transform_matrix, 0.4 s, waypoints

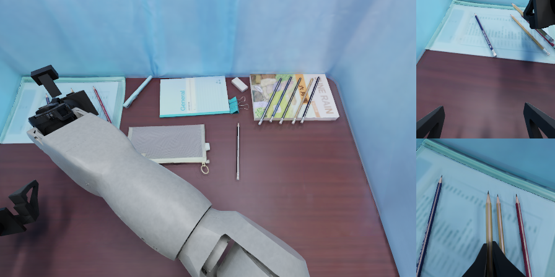R 586 284 64, 67 37 -65, 49 -87 0, 6. L 352 342 90, 85 15 -51, 17 -99 0, 79. Camera 250 -69 553, 43 -1 -90, -1 -100 0
right matrix: 0.564 0.488 0.666 0.586 0.320 -0.873 0.369 0.284 0.761 0.005 -0.649 0.064; gripper: 0.006
left matrix: 0.499 0.171 0.850 0.352 0.086 -0.985 0.148 0.342 0.863 -0.001 -0.506 0.090; gripper: 0.079

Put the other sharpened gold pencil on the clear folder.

right matrix: 0.553 0.501 0.665 0.594 0.323 -0.865 0.383 0.301 0.768 0.003 -0.641 0.044; gripper: 0.000
left matrix: 0.498 0.172 0.850 0.352 0.087 -0.985 0.148 0.342 0.863 0.001 -0.506 0.089; gripper: 0.080
